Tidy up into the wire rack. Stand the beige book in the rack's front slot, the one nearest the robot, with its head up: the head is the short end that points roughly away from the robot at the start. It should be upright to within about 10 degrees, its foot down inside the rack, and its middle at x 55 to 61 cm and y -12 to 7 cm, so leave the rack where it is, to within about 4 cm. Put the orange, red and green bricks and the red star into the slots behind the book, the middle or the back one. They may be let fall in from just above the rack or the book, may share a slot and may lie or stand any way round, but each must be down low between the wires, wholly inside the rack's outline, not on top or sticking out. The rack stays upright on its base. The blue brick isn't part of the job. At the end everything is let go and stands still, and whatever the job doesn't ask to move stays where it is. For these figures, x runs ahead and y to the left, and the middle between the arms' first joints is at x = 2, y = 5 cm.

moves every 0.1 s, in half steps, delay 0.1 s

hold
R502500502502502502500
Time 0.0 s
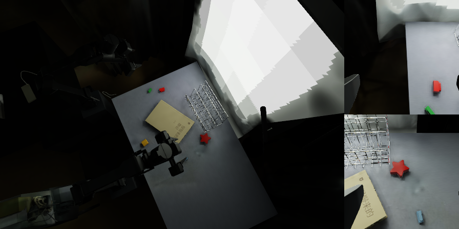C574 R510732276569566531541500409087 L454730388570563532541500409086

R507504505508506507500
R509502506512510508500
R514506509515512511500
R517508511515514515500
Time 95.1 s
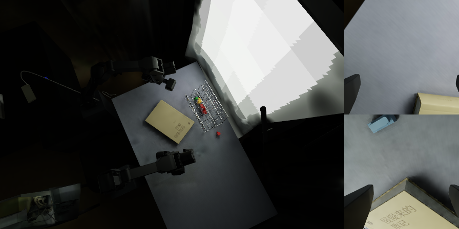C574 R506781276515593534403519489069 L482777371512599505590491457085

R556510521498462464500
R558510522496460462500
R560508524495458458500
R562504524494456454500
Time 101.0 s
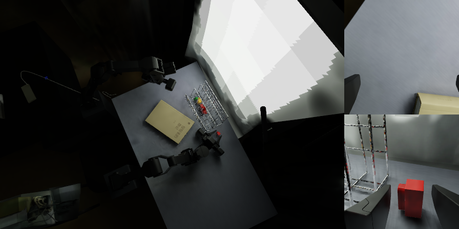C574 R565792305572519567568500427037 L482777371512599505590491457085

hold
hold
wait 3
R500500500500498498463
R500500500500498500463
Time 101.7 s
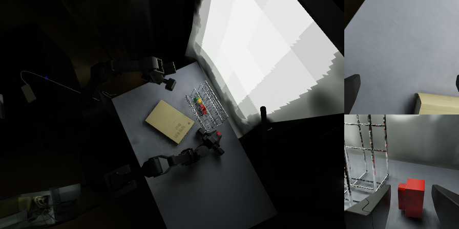C574 R566792305571519567569500427031 L482777371512599505590491457085

R500500500500500500476
R500500502502500500482
R500500500500500500482
R498500500500500500482
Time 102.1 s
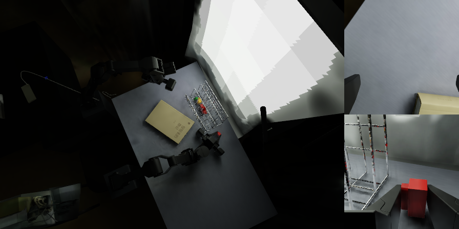C574 R566792305571519568569499427019 L482777371512599505590491457085

R490482492
R483466485
R472440482500508502490
R462424477499514504490
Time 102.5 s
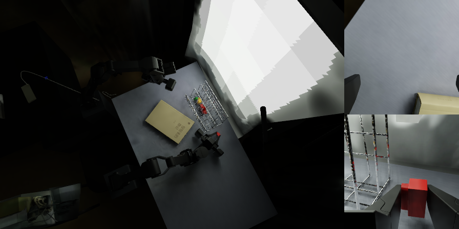C574 R563787303572519567568500427019 L482777371512599505590491457085

R456416477499520504490
R454414477499520504490
R451418500501520506490
R448422523500518508490
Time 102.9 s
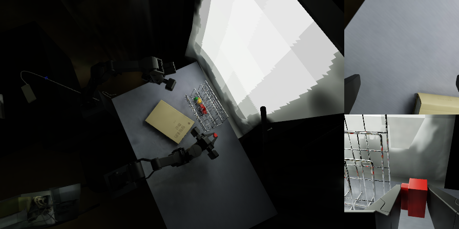C574 R556770299579522557558500419019 L482777371512599505590491457085

R447432548499516506490
R451440558499514504490
R452444563499512504490
R452442563499512504490
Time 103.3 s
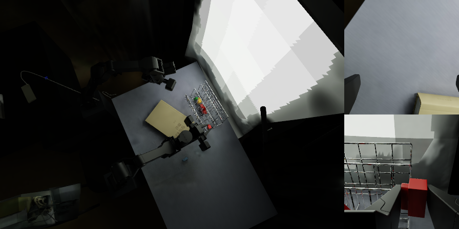C574 R546757309584526548549500413019 L482777371512599505590491457085

R463452549498510502490
R471464537500508502490
R485482517
R495492505
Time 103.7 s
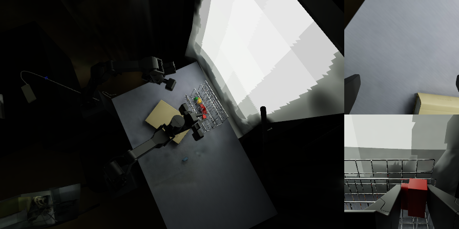C574 R539748318586528542544499410019 L482777371512599505590491457085

hold
hold
hold
hold
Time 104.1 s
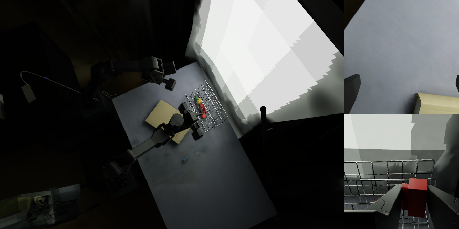C574 R539748318587528542543500410019 L482777371512599505590491457085

R508506507
R517514511500500498490
R517518515
R517516515502498498490
R517516513
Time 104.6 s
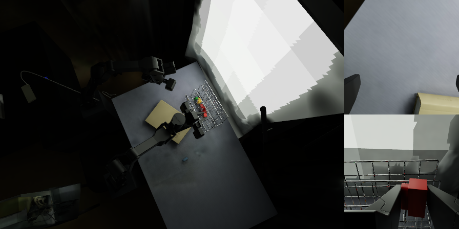C574 R541750321587527542544499410019 L482777371512599505590491457085

R519516512
R519518512
R517518513500500498490
R510510510
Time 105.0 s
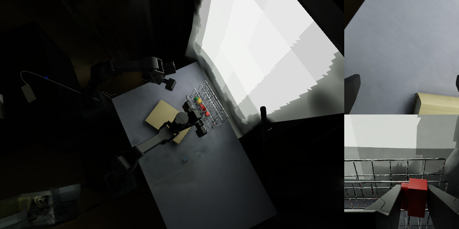C574 R545754323587526543544500410019 L482777371512599505590491457085

R512510508
R510510510502498498490
R510510508
R510512508
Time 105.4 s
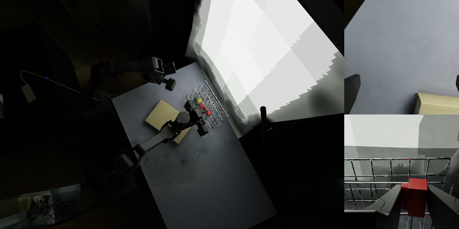C574 R547756325587524543545500411019 L482777371512599505590491457085

R511510506
R511506506
R509506506
R509508506
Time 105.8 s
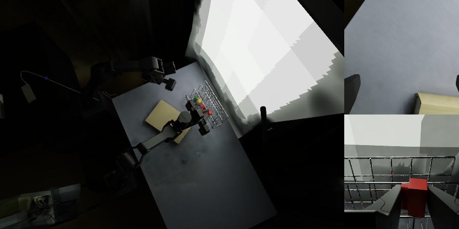C574 R549758326587524544545500411019 L482777371512599505590491457085

R509506504
R509506502
R507502505
R509504504
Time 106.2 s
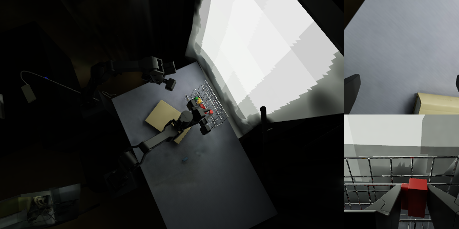C574 R550759327587524544545500411019 L482777371512599505590491457085

R507504505
R507506503
R507506505
R507504505
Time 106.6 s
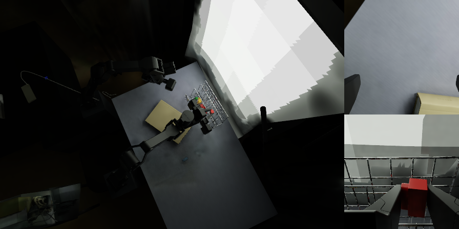C574 R552760328587524544545500411019 L482777371512599505590491457085

R509504504
R509504504
R509504504
R504502501
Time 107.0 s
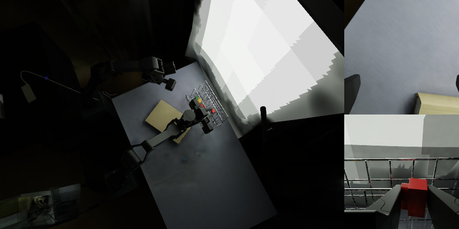C574 R553760329587524544545500411019 L482777371512599505590491457085

hold
hold
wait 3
R500502500500500500520
R500502500500500500520
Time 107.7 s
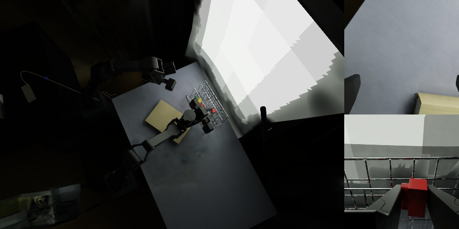C574 R554760329587524544545500411019 L482777371512599505590491457085

R500498500500500498519
hold
hold
hold
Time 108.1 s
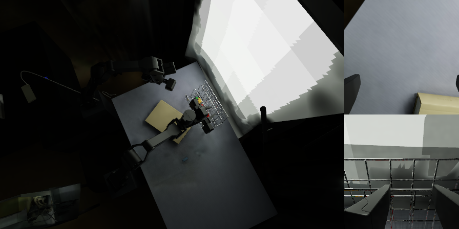C574 R554760329587524544545499411038 L482777371512599505590491457085

hold
hold
R488490492500500500508
R475478487500498500508
R459462478500498500520
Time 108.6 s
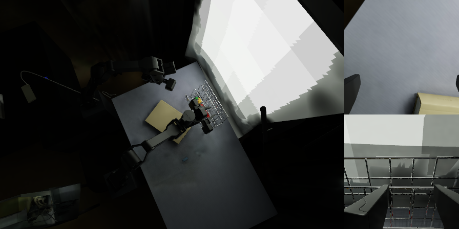C574 R552760328587524544545499411044 L482777371512599505590491457085

R447450472502498500514
R450460476500498500516
R461468482500498500506
R479484490500498500505
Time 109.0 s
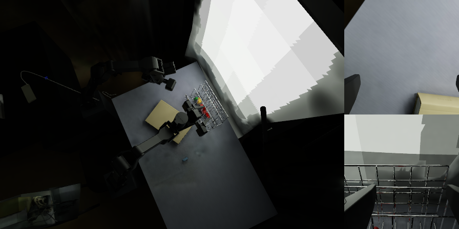C574 R543751324586524545547499412066 L482777371512599505590491457085

R493492497
hold
hold
R500494498
R500498500
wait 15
R500502498500502502500
R501506496503502505500
R500512492506502511500
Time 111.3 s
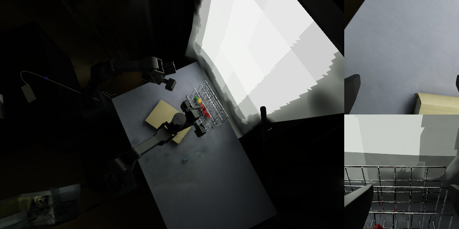C574 R542750323586524545547500412069 L482777371512599505590491457085

R501516484510502518500
R499522478513504524500
R497530474515506530500
R496534470518510535500
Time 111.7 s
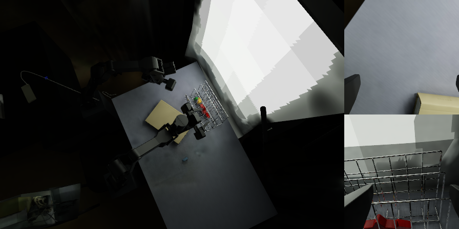C574 R542753319583532545543512411069 L482777371512599505590491457085

R493536467520514539500
R488538462523516542500
R485540458526518546500
R480544453527522549500
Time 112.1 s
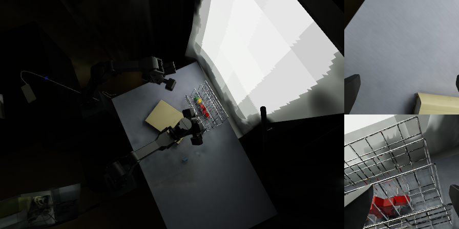C574 R540760312577548541527535410069 L482777371512599505590491457085

R475544450527526551500
R468542447528530553500
R464542444528534555500
R458538446526538556500
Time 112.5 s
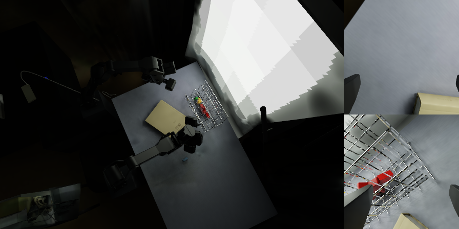C574 R534769302565566537492555417069 L482777371512599505590491457085

R454534446526540556500
R448532448526542554500
R446528448524546554500
R444524449521548553500
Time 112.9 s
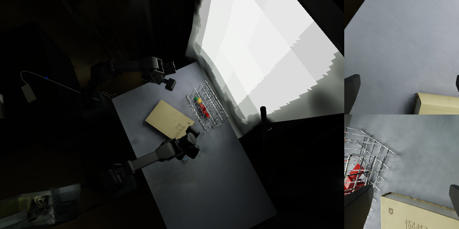C574 R524775290548582533448556436069 L482777371512599505590491457085

R441520453519548551500
R441516455517548550500
R443510461514546546500
R443508465514546544500
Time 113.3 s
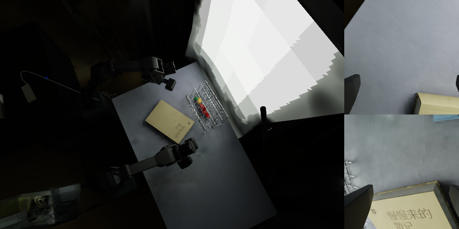C574 R512778281528591529414537466069 L482777371512599505590491457085

R446504469511544541500
R449502472510540537500
R456502477507536531500
R463500481505530525500
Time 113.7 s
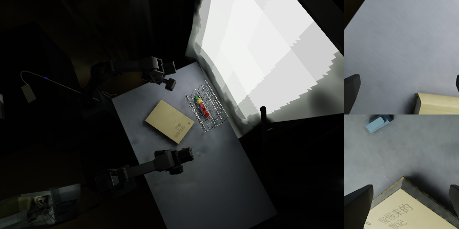C574 R502779275512595529401514496069 L482777371512599505590491457085

R470498486503524522500
R478498490503516516500
R487496495502510508500
R495498495
